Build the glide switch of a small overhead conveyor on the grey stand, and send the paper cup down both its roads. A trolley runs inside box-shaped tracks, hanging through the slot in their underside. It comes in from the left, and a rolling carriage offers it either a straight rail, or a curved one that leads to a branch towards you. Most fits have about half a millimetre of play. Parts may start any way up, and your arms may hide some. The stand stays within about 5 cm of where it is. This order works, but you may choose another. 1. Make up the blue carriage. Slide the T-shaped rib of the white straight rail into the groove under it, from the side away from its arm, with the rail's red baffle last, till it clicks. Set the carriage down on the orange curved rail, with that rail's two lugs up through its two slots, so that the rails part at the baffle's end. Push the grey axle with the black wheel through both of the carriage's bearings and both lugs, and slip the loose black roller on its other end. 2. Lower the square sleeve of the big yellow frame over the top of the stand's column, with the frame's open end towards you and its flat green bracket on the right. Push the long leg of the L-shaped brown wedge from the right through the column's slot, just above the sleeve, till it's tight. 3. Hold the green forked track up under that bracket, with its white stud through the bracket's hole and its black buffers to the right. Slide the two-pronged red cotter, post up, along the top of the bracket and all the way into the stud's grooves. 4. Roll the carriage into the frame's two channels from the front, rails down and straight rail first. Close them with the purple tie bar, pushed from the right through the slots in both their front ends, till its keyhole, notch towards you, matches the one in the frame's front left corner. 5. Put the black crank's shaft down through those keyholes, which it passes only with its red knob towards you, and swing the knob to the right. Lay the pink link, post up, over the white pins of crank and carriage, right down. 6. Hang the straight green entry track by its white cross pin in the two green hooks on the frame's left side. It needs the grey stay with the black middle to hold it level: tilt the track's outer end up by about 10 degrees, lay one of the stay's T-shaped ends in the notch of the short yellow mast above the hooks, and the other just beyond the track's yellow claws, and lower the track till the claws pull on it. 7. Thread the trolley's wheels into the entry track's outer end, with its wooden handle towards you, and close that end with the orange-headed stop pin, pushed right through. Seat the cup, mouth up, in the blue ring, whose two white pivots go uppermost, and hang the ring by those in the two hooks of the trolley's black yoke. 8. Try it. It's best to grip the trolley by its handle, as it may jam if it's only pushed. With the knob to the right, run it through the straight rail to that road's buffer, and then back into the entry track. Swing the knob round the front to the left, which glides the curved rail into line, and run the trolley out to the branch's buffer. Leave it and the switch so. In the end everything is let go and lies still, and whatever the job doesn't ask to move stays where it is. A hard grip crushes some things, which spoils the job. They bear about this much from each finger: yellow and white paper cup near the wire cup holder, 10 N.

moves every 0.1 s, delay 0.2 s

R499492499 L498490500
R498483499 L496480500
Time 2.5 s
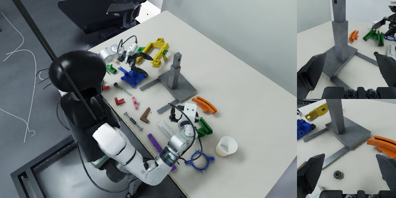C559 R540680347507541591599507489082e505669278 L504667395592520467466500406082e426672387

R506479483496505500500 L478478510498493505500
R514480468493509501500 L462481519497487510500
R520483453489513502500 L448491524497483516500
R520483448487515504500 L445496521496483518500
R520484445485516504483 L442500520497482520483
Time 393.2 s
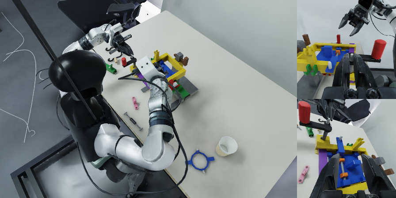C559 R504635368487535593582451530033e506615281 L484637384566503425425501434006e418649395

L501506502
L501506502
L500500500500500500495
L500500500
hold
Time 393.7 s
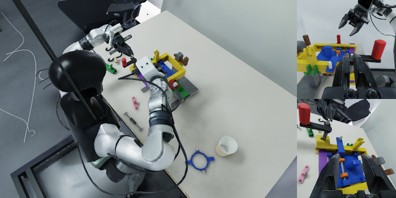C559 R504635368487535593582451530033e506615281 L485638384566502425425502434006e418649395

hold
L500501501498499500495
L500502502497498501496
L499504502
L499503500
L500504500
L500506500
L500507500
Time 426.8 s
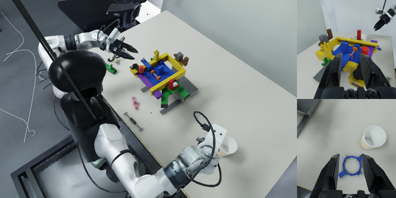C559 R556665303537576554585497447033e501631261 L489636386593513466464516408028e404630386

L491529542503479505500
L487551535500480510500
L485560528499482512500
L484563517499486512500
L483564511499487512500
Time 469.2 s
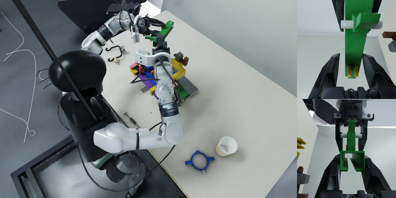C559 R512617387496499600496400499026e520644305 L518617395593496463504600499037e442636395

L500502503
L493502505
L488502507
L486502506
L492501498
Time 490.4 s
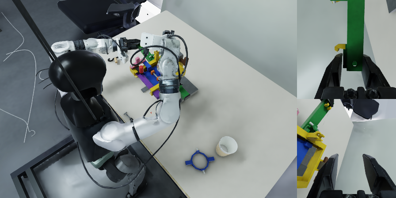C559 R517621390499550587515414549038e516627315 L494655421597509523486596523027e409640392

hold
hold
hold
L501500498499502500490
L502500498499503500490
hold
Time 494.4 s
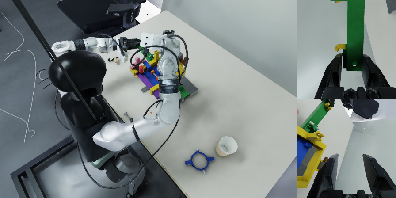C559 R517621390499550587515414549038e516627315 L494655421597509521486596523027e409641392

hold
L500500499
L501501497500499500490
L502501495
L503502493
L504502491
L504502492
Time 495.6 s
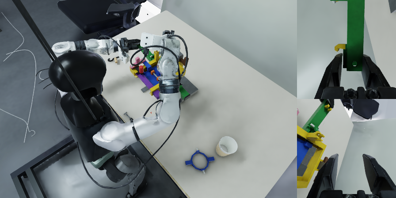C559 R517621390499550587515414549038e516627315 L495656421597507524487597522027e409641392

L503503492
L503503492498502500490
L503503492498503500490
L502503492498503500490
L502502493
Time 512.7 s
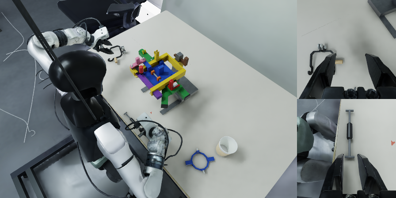C559 R493699332453571552573499568020e501663266 L455669426566572524530504405049e402620379

L485510503493494505500
L492506503498498503500
L495503503
L495503503
L496502503
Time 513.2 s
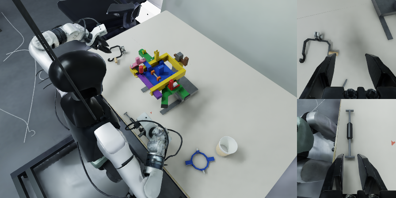C559 R493699332453571552573499568020e501663266 L453669425563575519536494407049e401622380

L497502503
L498502502
hold
hold
hold
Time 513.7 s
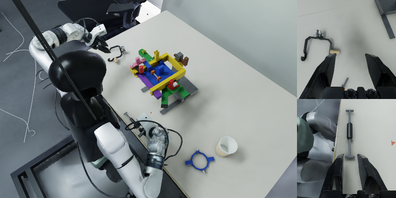C559 R493699332453571552573499568020e500663266 L452670426562576520537494407049e401622380

R497505503
R494508506
R494508507
R496508505
R496508504
R496508504
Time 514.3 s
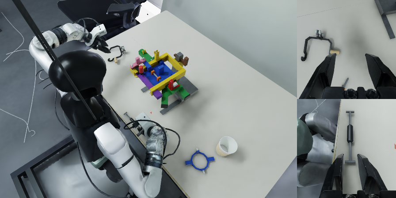C559 R491702334452571552573499568020e500665267 L452670426562576520537494407049e401622380

R497507504
R497506503
R497506503
R497505504
R499503503
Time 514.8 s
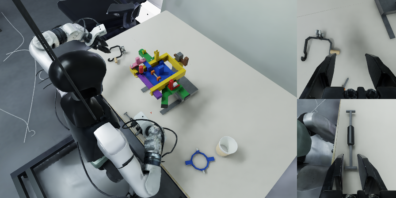C559 R489705336452571552573499568020e500667269 L452670426562576520537494407049e401622380

R500502501
R501501500499500500481
R501500500500500500481
R500500500500500500493
hold
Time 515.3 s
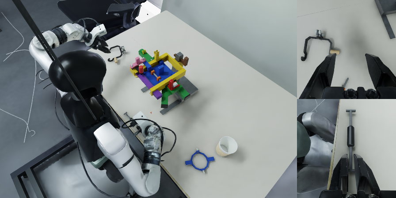C559 R489705336452571552573499568004e500668269 L452670426562576520537494407049e401622380

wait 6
R500497500
R500494500
R500480505504499499497
R500467511508497499497
R498452517515495497497 L510494497497504493477
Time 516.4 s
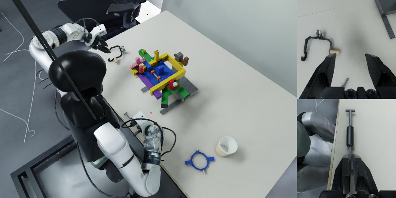C559 R489704337453571552573498568004e501667270 L452670426562576520537494407049e401623381

R495445519518493497497 L519489494494508486477
R491440518522490495497 L529479491492513477487
R489439517524489494497 L534470490491516470500
R488439515527490492497 L533465488492518466500
R487438515528490491497 L529465486492518465500
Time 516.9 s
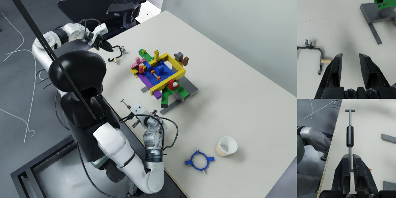C559 R487681344451559564565475572004e505666272 L460665423579561504521478405027e402627384

R495441521529497494497e510497513 L526466483494518465500
R502443528529503498497e511499517 L527468480495519464500
R510448533527508503497 L530468475496518464500
R516449536526511506497 L531468471496518464500
R518451535524512510497 L532464465496517463500
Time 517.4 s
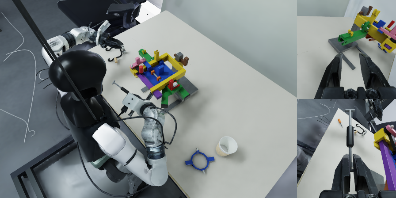C559 R485655354452530583558440555004e508666280 L473654415596513474480467408027e407637390

R518452534523512511497 L533459460496518462500
R515451533522511512497 L529450456497517461500
R513449532521511512497e507496538 L524447454497517461500
R509449530519510512497e506492541 L514441455497515460500
R505448529519508513497 L508440455495515460500
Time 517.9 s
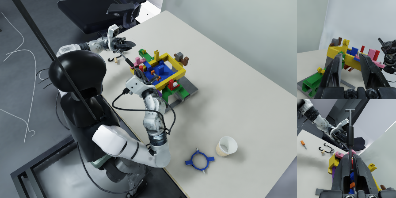C559 R490632369465490593574437521004e511668295 L487640400581462454445480419027e416650393

R501458523515505511497 L496437460494512459500e531528498
R501468519511505509497 L489438461493512459500e536528495
R503483511505504505497 L483447470496508466500
R501493506502502502497 L483461476498507475500
R502498503 L486475484500505485500
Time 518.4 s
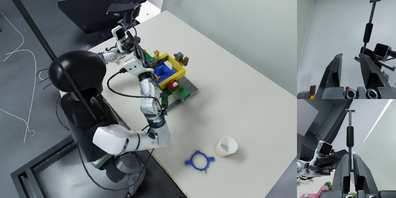C559 R490615378475466591584446503004e512665310 L489618386540422453430507429027e428661393

R501498502 L491485487501504491500e508504498
R501497502 L494490489502503495500e505503498
R501497501 L495492489502504497500
R500498501 L495494490502504498500
L495494490502504497500
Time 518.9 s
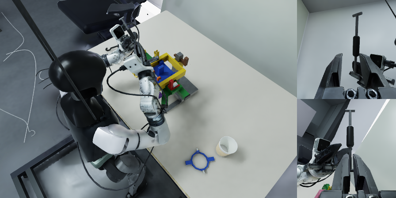C559 R491615378476466591584446502004e512665311 L486613385531417453431514429027e432663392

L496495492502503497500
L497496495
L498498497
L499499498
hold
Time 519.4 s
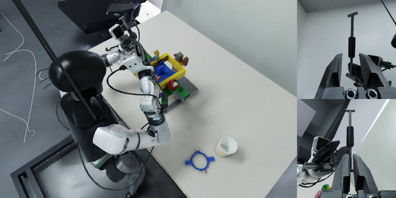C559 R491615379476466591584446502004e512664311 L485612382528417451429516432027e432663392

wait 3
L502495497
L504489495499499501500
L506485492
L506485490e510503497
L505488492e510506496
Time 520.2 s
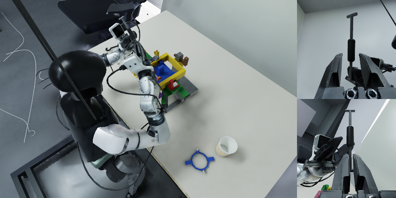C559 R491615379476466591584446502004e512664312 L486608381528417451429517431027e433663392

L503492495
L502497500
hold
L501500500500500500473
L501500500500500500473
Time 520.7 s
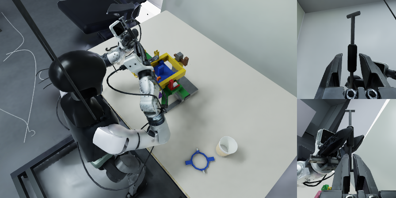C559 R491615379476466591584446501004e512664312 L487605378528417451429516431027e436664391

L501500500500500500487
L501500500500500500489
L501500500500500500489
L501501500500500500489
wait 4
R500500500500500500514
R500500500500500500513
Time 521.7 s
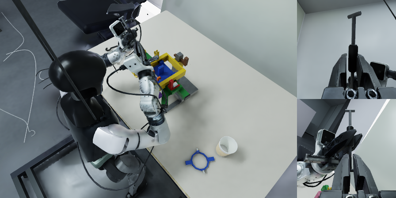C559 R491615379476465591584446501004e512664312 L487604378528417452429516431012e436664391

R500500500500500500509
L500499503
L500499502
L500499502
R501502493
R503504489
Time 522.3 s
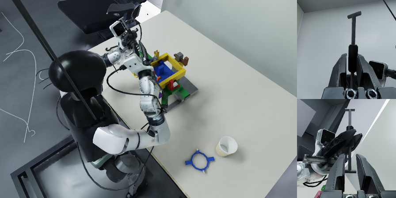C559 R491615379476466591584446501015e512665311 L487605378528417451429517432012e436664391

R503505486
R501502490
R500500491
R500501491
R501502490
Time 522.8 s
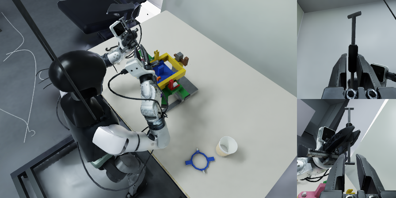C559 R492616375477466591584446501015e511667308 L488605378528417451429517432012e436664391

R501502490
R501502491
R501502492
R500501495e503498491
R499500497e503497493
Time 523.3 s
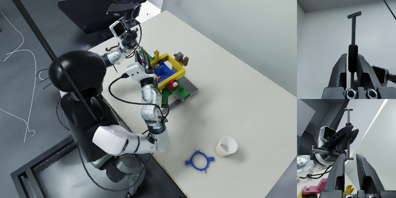C559 R493618372477465591584446501015e511668305 L487605378528417451429517431012e436664391

hold
hold
hold
hold
R493507498500501496500 L503507505504495504490
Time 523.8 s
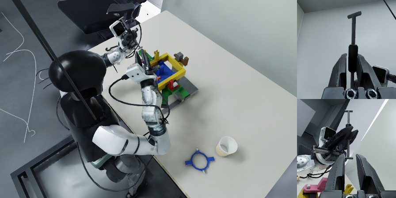C559 R493617371477465591584446501015e512668302 L487605378528417451429517431013e436663392

R487512495501502492500 L506514509509491508490
R475528494501502488500 L511525516515485515490
R468540495500501486500 L514533521519481519490
R467549505497501483500 L515538525520479522490
R468550513496501480500 L515540526520479523490
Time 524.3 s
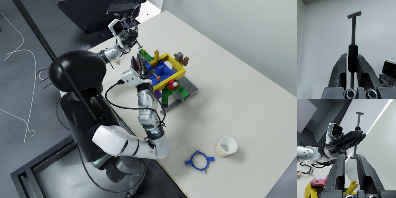C559 R487627370476469592578438500015e510670299 L490611383547431445438519424013e431660393

R469553519493499480500 L516541527520479523490
R470556520490498481500 L515540528520478523490
R470558514486496485500 L515542528520478523490
R470558508483495489500 L514540529520478522490
R472561500479494493500 L512536526517481520490
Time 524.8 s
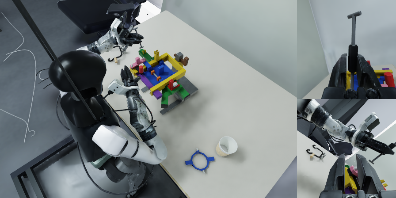C559 R473650376467489594558420511015e508672297 L496627394581471450457528414013e422653395

R473561495478493494500 L511532523515484517490
R475560490478493494500 L509528519513486514490
R478561487478493493500 L508527518512487513490
R493547501490503490500 L506525518511487513490
R509533517503512487500 L505523516512488512490
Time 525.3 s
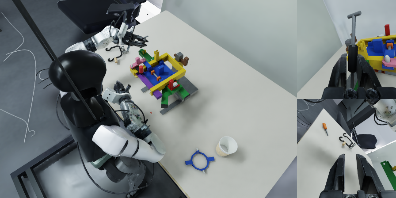C559 R463677374459523588548423543015e507674299 L501641404595503469470540413013e420648395

R522508529517519486500 L505519508508492509490
R530492532524522486500 L505515498505497505490
R530477528529521487500 L503508495
R527471523531520486500 L502504495
R521473514527516488500 L501503496
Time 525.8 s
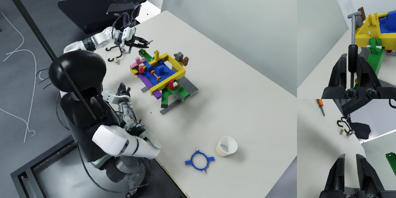C559 R470682385485510598539409515015e502677303 L503648408597516481476547415013e419647395

R513476508522512490500 L500502496
R507485502513506495500 L500502496
R502490500506503498500 L500502496
R499494499 L500501498
R498494499
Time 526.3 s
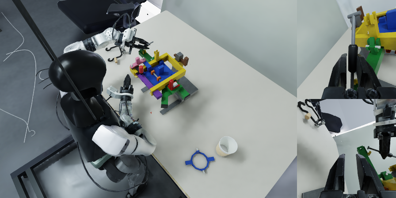C559 R477675389501485599527405485015e499679306 L503649408597517481475546415013e419647395

R496494499
R496494499
R498496500
R499498500
hold
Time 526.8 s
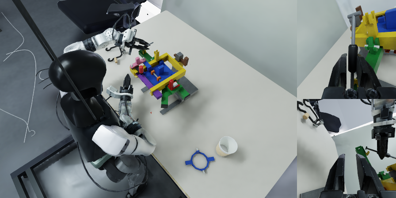C559 R476674389501484599527405484015e499679306 L503649407597517481475546415013e419647395

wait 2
L502502499501500500490
L503504497502500500490
L503504498
L502503499
L501502500
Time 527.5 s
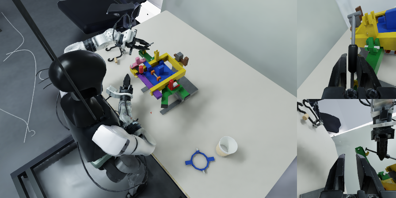C559 R476674389501484599527405484015e499679306 L504649407597516481475548416013e419648395

L500502500
hold
hold
hold
hold
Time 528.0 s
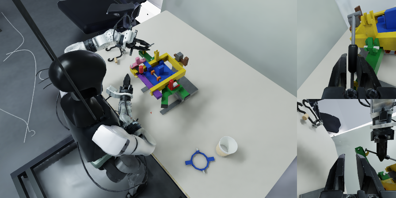C559 R476674389501483599527405484015e499679306 L504650407597517481475548416013e419648395

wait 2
L500502500501500501490
L501504499
L502505499502500502490
L502505498
L503504496502500502490
L504501494
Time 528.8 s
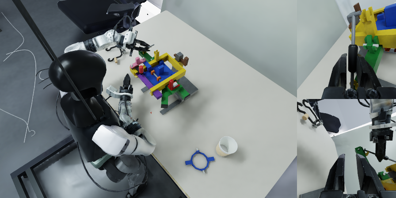C559 R476674389501483599527405484015e499679306 L504651407596519481474549417013e419648395

L505501493
L505501494501500501490
L503501496
L502501497
L501501498
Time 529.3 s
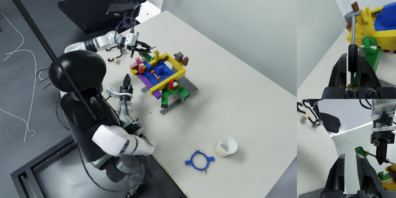C559 R476674389501483599527405484015e499679306 L506652404596520482474550417013e420647395

hold
hold
hold
L501499499503500502490
L502498498505501504490
L502497498506501504490
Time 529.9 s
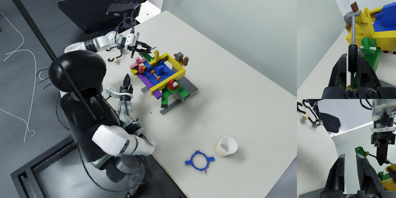C559 R476674389501483599527405484015e499679306 L506652404596521482474551418013e420647396

L501495499507500504490
L501496499506500504490
L501496499506500504490
L501497499505500503490
L500497499506500503490
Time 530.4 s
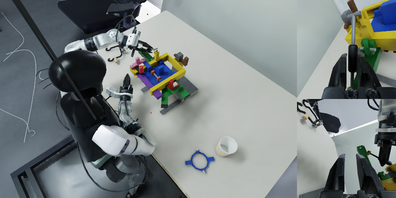C559 R476674389501483599527405484015e499679306 L506651403594529484469556423013e421645396

L500497499506500503490
L500497499506500503490
L501497499506500503490
L501497499505500503490
L501497499504500502490
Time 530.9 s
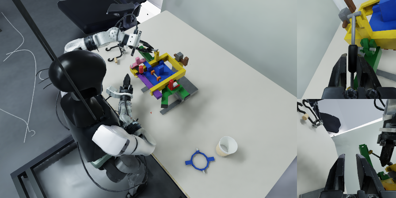C559 R476674389501483599527405484015e499679306 L507650403592536486466560427013e422643396

L500498499
L500498500
L500497500
L500497500
L500497500
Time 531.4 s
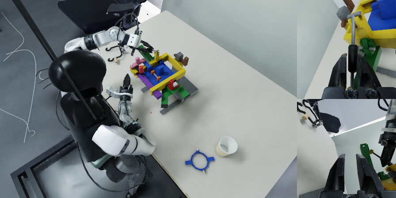C559 R476674389501483599527405484015e499679306 L507650403591539487464561429013e422642396

L500497500
L500497500
L500497500
hold
hold
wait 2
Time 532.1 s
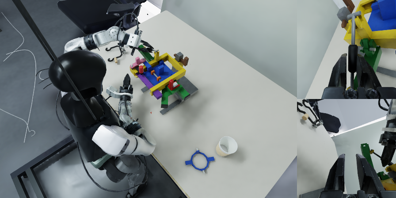C559 R476674389501483599527405484015e499679306 L507650403592538487465562430013e422642396

L501500500
L501502500
L501504500
L501506500
L501508500
L501509499
L501510499498500500490
L501511499498500499490
L501509499
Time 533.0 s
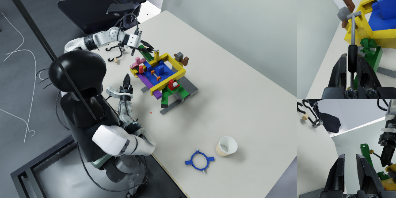C559 R476674389501483599527405484015e499679306 L507651403592537488466562430013e422642396

L501505499
L501504499
L500504499
L500504499
L500504499
L500503499
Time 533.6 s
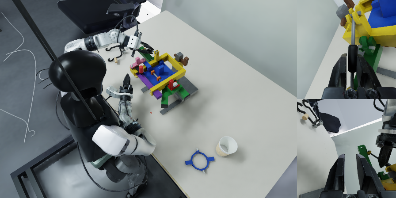C559 R476674389501483599527405484015e499679306 L507652403593536488466562429013e421643396

L500503499
L500503499
L500502499
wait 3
L501501499500500501516
L501500500501500501516
L501500500501500500513
L500498503
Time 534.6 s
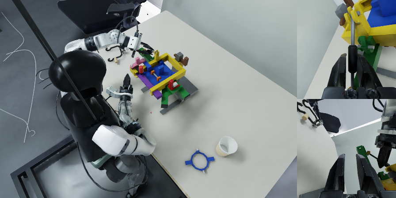C559 R476674389501483599527405484015e499679306 L507653402592536486465561429025e422644396

L500498503
L499498503
L499498503
L499498503
L500499502
L500499502
L500499502
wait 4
R511503493499502501500 L497499501
R523506486498505503500 L494498502
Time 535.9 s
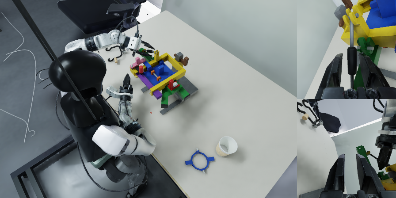C559 R476674389501483599527405484015e499679304 L507653402592536487466562430027e421643396

R537509477496508504500 L489496503499500500500
R546511472495511504500 L486495502
R550513471493513502500 L484493500
R550513472492513501500 L484493497
R552514474490513499500 L484486496496497498500
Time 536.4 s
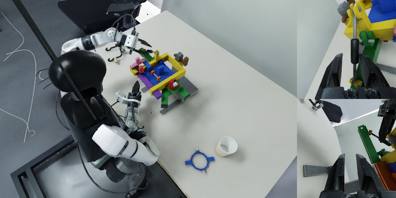C559 R492680379515492598529405488015e503677295 L502651406593536490468562429027e417641395

R554516475489514498500 L485480499493492496500
R553516475488514498500 L492479506492488493500
R556517473486515498500 L500481511493486491500
R557516471486516500500 L506485518494485489500
R557515469486517502500 L508488523495485488500
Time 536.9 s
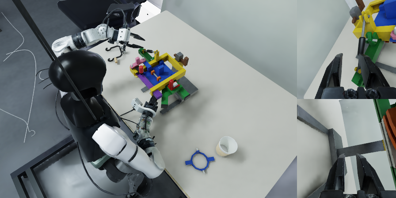C559 R515687367536508593524403499015e506671284 L497643409596528501483560422027e412638393

R559514468488520508500 L507492520496488490500
R560513468490522513500 L504495520496489492500
R554514469493523521500 L500498515497492496500
R549514470495524526500 L499501508498496498500
R539514470499523531500 L499502504
